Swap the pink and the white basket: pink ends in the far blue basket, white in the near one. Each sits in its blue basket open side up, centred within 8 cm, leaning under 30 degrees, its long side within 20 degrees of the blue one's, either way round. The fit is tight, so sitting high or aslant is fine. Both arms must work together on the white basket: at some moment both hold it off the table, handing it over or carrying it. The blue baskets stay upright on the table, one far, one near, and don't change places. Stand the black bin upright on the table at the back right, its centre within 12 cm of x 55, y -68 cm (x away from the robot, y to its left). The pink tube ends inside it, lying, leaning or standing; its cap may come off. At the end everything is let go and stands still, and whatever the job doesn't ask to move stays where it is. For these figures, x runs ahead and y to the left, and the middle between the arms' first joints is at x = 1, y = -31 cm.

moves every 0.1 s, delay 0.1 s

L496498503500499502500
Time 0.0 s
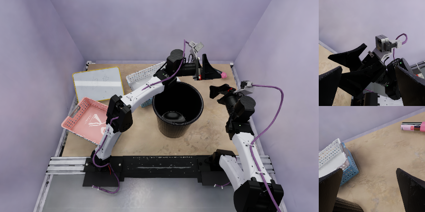C560 R580652364496509600590544500093 L568625363600496503498420440093

L492496507500497503500
L481492514499494507500
L470485520500491509500
L459479523501487511500
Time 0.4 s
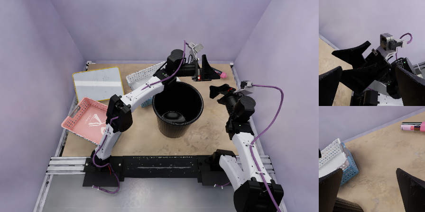C560 R580652364496509600590544500093 L567629364600502505504417444093

L451469521502485511500
L447462514503484511500
L446461507503485511500
L446469505502485512500
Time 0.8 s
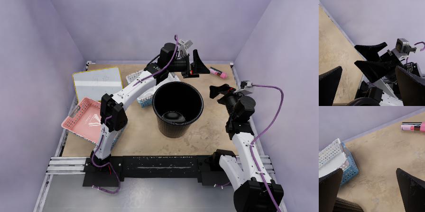C560 R580652364496509600590544500093 L553629373596519520527417451093

L447481505500485514500
L447492505498484515495
L446498504496483515495
L446500501495483515492
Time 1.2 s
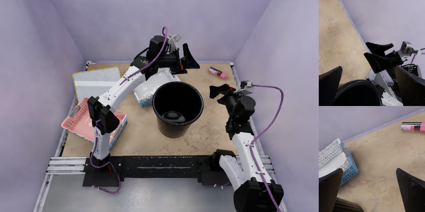C560 R580652364496509600590544500093 L541627376590531532542419458091

L445500499495483515495
L446500498496483514493
L446503496495483514500
L445505495495483514493
